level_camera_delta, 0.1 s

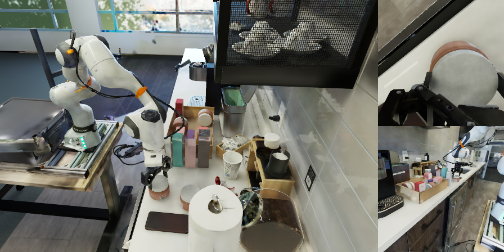R -135 801 760, 0 100 1, 67 0 74, 84. Camera 862, 0 55 83, 100 0 0

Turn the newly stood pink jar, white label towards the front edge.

R501495499500500500460
